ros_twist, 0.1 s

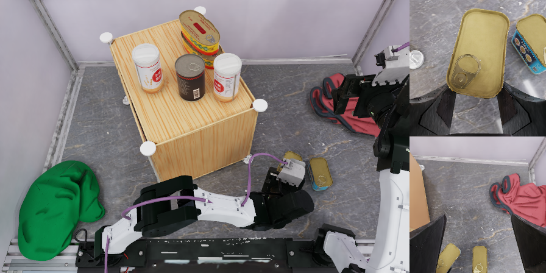R 307 -329 374, 96 11 -27, 11 -99 -1, 84. L 208 -205 71, 87 -33 -36, -36 -93 -2, 50. Camera -156 1 961, 50 3 -86, 1 -100 -3

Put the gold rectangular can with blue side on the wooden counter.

right_twist: {linear: {x: -0.052, y: 0.000, z: -0.142}, angular: {x: -0.02, y: 0.34, z: -0.05}}
right_gripper: {position: 0.084}
left_twist: {linear: {x: -0.025, y: 0.079, z: 0.143}, angular: {x: 0.03, y: 0.01, z: -0.41}}
left_gripper: {position: 0.035}
